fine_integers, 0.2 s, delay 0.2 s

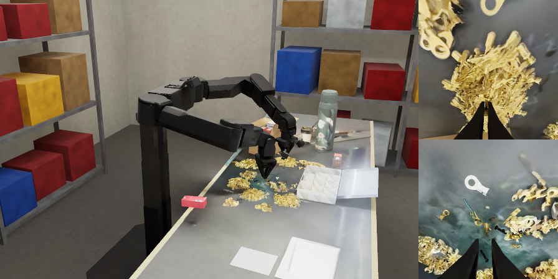R 551 3 26, -1 0 -100, 60 -80 -1, 15. L 590 264 32, -1 1 -100, -52 -86 0, 4. Base. Camera 917 -1605 792, -34 87 -34, 93 37 0
55060,292,2593,-29761,-9850,75,1550,58962,26364,3205,-30235,8395,118,426,0,0,0

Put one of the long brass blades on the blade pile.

55233,286,2512,-29791,-9817,63,1608,59070,26407,3434,-30266,8409,90,262,0,0,-2
